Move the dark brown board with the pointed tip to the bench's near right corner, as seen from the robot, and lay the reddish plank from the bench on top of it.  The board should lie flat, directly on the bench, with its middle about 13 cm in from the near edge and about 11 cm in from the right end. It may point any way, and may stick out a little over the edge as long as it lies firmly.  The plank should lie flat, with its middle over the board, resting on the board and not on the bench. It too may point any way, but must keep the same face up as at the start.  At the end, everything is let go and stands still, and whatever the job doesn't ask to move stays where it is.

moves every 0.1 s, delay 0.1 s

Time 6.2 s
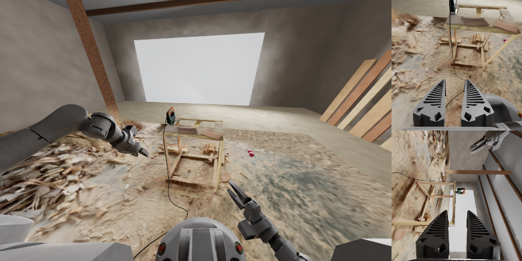C527 R544644353458504590498400503059e603587213 L412612388506584554600499491060e379537270 E500527

B519499492
B520499491
B521499491
B521499490
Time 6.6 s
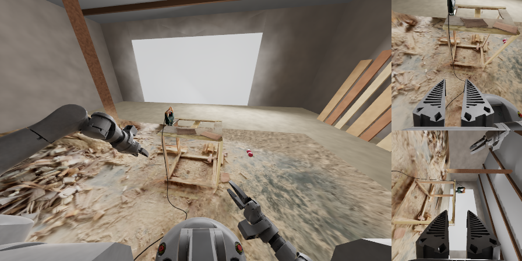C528 R549646354458504591498400503059e607589213 L417615388506584554600499490060e383540270 E500527

B521499490
B522499491
B522499491
B522498491
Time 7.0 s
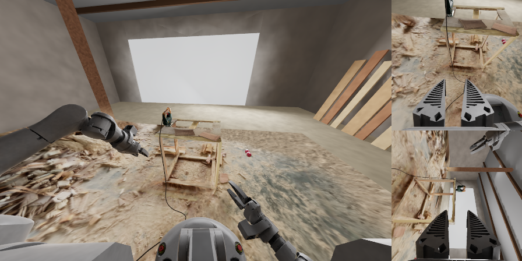C527 R546645357458504591498400503059e604588215 L414613391506584554600499490060e381538273 E500527

B522498490
B522498491
B522498491
B521498491
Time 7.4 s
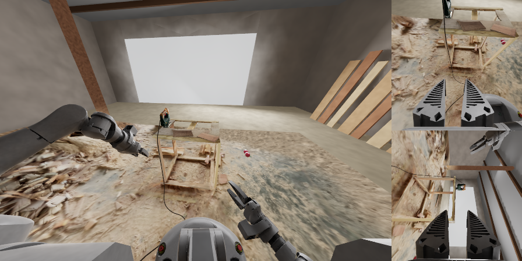C527 R545643355458504591498400503059e602586213 L413611390506584554600499490060e379536271 E500527

B521498490
B521498490
B522498491
B522498491
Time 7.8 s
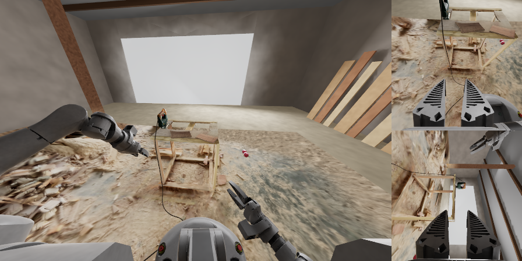C527 R545645357458504591498400503059e603588216 L413613392506584554600499490060e380538273 E500527

B522498491
B522498491
B522498490
B522498490
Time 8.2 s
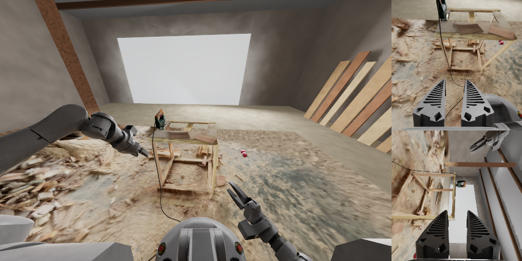C528 R546644355458504591497400503059e604587214 L414613389506584554600499491060e381538271 E500527

B522498490
B521498491
B521498491
B521498491
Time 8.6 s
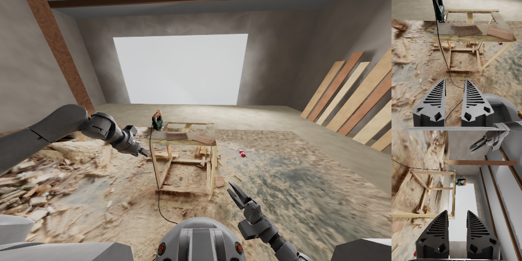C527 R549645359457504590497400503059e609588218 L417613392505584554600499492060e385538273 E500527

B522498491
B522498491
B522498490
B522498490
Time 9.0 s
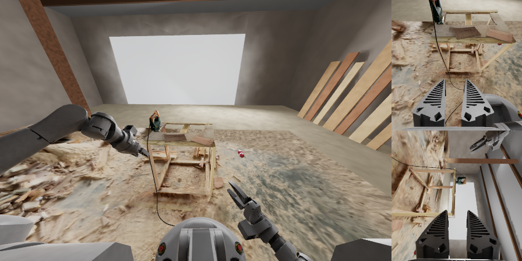C527 R550641357458504590497400503059e609585216 L418610391506584554600499491060e385535273 E500527

B522498490
B522498491
B522498491
B522498491
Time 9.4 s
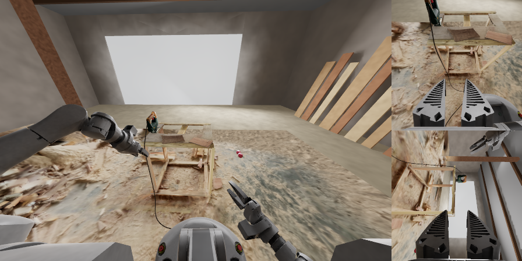C527 R547644359457504590497400503059e605587218 L414612393506584554600499491060e382537274 E500527

B522498491
B522498491
B521498491
B521498490
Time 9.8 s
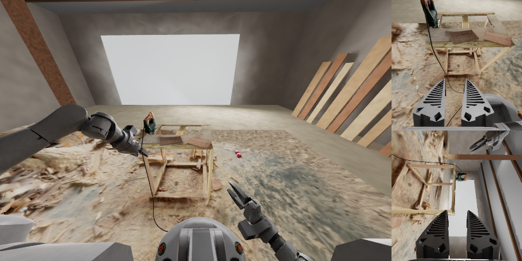C528 R544647352458504591497400503059e602590210 L412615387506584554600499490060e379540268 E500527

B521499490
B522499490
B522499491
B522498491
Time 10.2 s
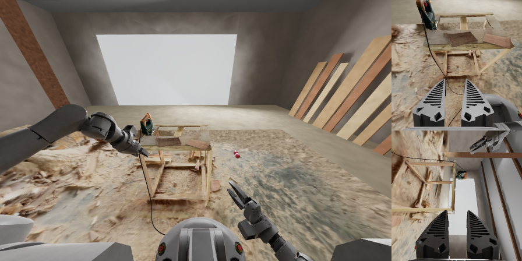C527 R545645356457504590497400503059e604588215 L413614390506584554600499491060e381539271 E500527

B522498491
B522498491
B522498491
B522498491
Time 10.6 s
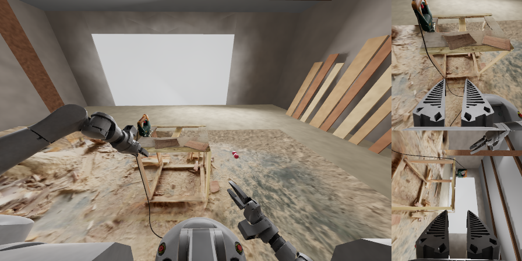C528 R545645355458504591497400503059e604588214 L413613390506584554600499490060e380538271 E500527

B522498491
B522498490
B522498490
B522498491
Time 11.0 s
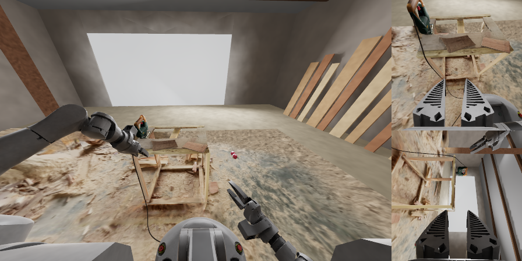C527 R546644354458504591497400503059e604587212 L414612388506584554600499490060e381537270 E500527

B522498491
B522498491
B522499490
B522499490
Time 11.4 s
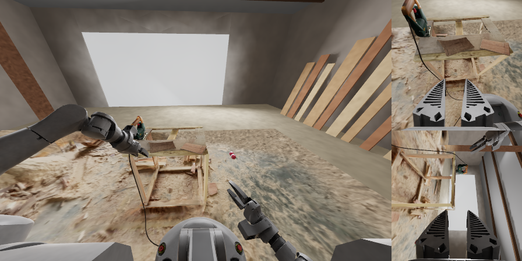C527 R547646355458504591497400503059e604589213 L415614389506584554600499490060e381539271 E500527

B522499491
B522498491
B522498491
B522498491
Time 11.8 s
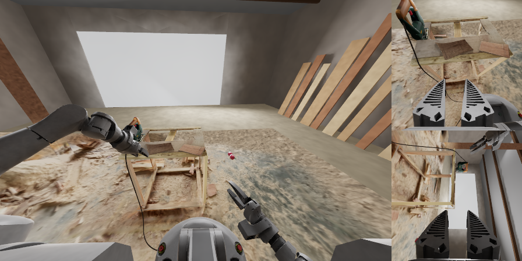C528 R544646353459504591498400503059e600589211 L412614390507584554599499489060e377539272 E500527

B522498491
B522498491
B522498490
B522498490
